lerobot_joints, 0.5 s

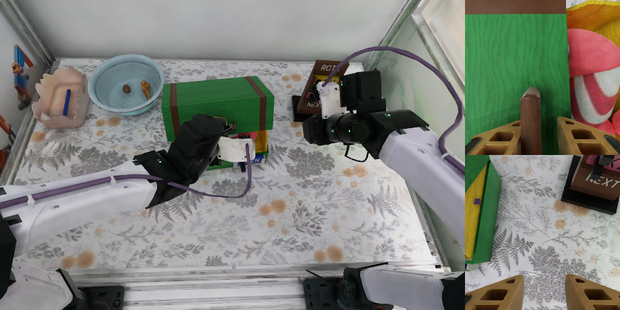R joints 8 80 61 -36 -2 -3, 361 -248 166, 56 11 -82, 20 -98 0, 29. L joints -50 95 58 9 -21 64, 355 -20 172, 79 -40 -46, -53 -5 -85, 20. Camera -5 1 702, 48 -7 -88, -4 -100 6
{"right_j1.pos": 8.3, "right_j2.pos": 80.0, "right_j3.pos": 61.4, "right_j4.pos": -35.8, "right_j5.pos": -1.6, "right_j6.pos": -3.5, "right_grip.pos": 31, "left_j1.pos": -50.0, "left_j2.pos": 95.3, "left_j3.pos": 58.0, "left_j4.pos": 8.7, "left_j5.pos": -20.5, "left_j6.pos": 63.8, "left_grip.pos": 21}

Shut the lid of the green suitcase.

{"right_j1.pos": 8.3, "right_j2.pos": 80.0, "right_j3.pos": 61.4, "right_j4.pos": -35.8, "right_j5.pos": -1.6, "right_j6.pos": -3.5, "right_grip.pos": 32, "left_j1.pos": -56.3, "left_j2.pos": 97.7, "left_j3.pos": 42.4, "left_j4.pos": 40.8, "left_j5.pos": -31.8, "left_j6.pos": 71.2, "left_grip.pos": 21}
